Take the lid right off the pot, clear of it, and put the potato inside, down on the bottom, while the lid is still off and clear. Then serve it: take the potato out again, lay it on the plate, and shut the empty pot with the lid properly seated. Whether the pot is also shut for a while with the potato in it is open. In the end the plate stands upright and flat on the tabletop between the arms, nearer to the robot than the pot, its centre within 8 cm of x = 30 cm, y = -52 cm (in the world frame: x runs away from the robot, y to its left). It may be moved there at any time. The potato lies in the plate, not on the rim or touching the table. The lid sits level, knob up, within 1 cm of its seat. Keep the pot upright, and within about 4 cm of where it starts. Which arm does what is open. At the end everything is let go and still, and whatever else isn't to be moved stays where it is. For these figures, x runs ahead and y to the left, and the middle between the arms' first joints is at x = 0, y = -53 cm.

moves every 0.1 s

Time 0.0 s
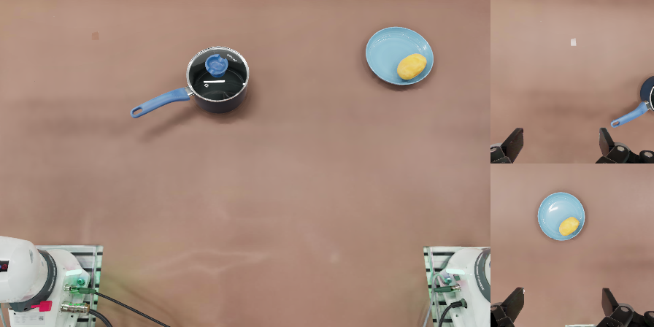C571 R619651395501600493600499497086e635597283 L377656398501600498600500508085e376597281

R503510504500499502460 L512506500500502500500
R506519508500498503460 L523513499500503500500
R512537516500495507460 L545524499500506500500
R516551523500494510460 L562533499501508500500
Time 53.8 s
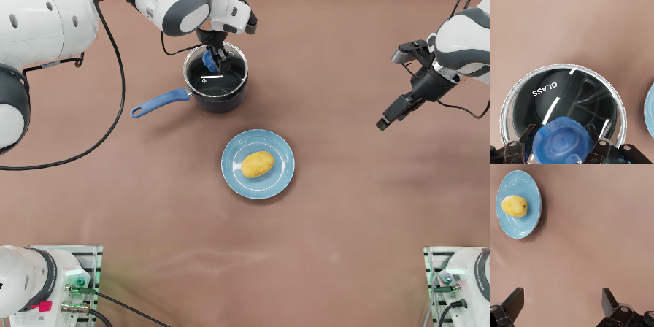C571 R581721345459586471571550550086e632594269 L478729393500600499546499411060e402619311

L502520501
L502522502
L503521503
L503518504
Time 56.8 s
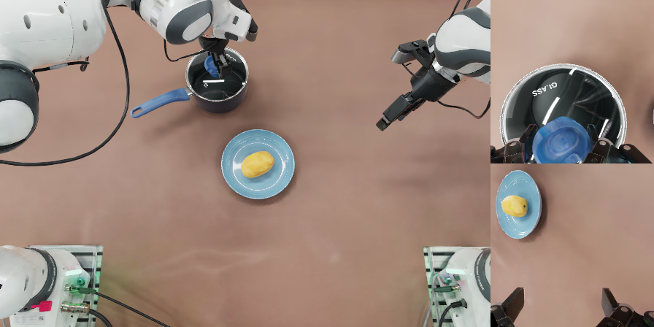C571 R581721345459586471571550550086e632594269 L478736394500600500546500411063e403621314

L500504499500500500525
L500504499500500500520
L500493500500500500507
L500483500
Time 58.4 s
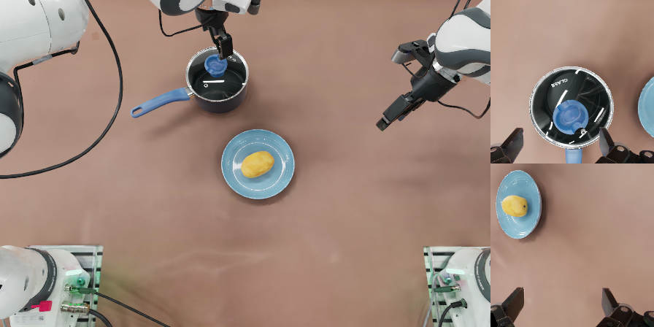C571 R581721345459586471571550550086e632594269 L478714395498600502548503412085e401616308

L500497492497501498500
L498497494498502499500
L497497496
L497497498
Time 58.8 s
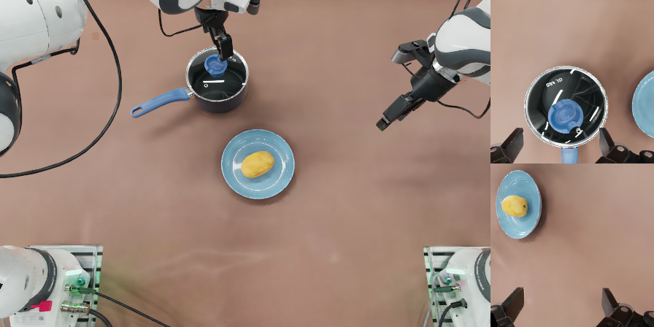C571 R581721345459586471571550550086e632594269 L479713394500600500546500411085e401615308

L498499498
L499500498
L499501498
L499502499
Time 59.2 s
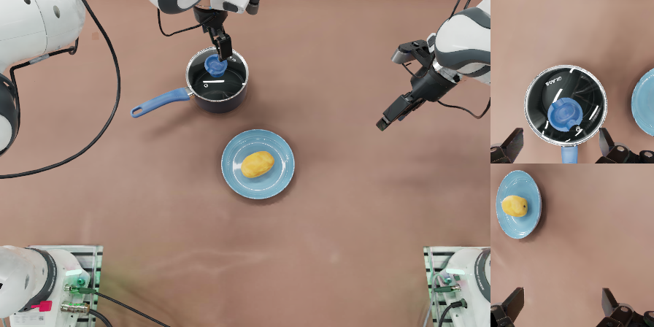C571 R581721345459586471571550550086e632594269 L478713394500600500546500411085e401615307

hold
hold
hold
hold
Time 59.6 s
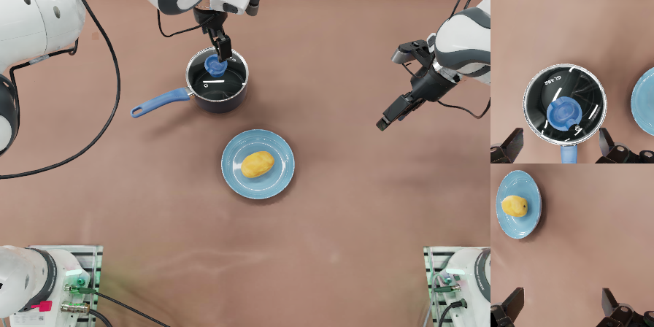C571 R581721345459586471571550550086e632594269 L478713393499600499546500411085e401615307

hold
hold
hold
hold
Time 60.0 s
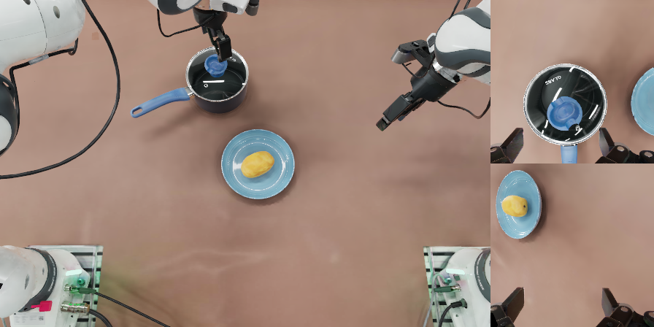C571 R581721345459586471571550550086e632594269 L478713393499600499546500411085e401615307

hold
hold
hold
hold
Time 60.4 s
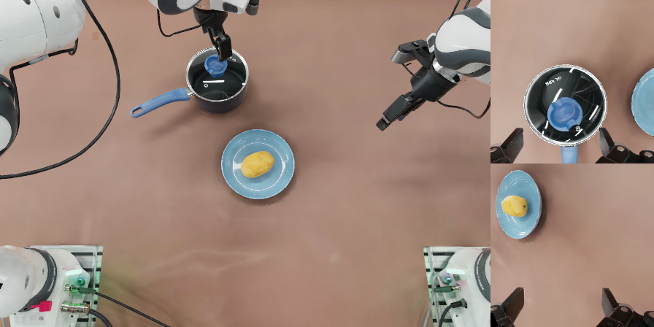C571 R581721345459586471571550550086e632594269 L478713393500600500546500411085e401615307

done
